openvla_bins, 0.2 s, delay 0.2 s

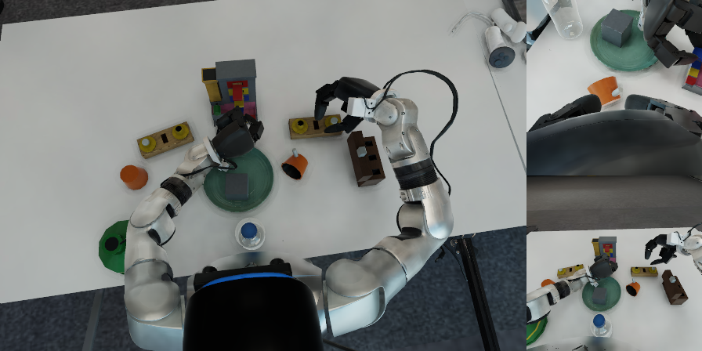R 128 -111 621, -59 55 60, -50 -82 27, 23, tips -23 66 121, -22 102 122, -53 48 55. L -57 -145 730, 0 -71 70, 100 -1 -1, 25, tips 24 64 121, 28 106 118, 58 47 55. Camera 725, 0 -29 -96

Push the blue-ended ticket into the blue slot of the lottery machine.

128 128 128 128 128 128 79 128 128 128 128 128 128 128 128 128 128 128 128 128 127 128 13 127 132 127 127 125 127 128 128 128
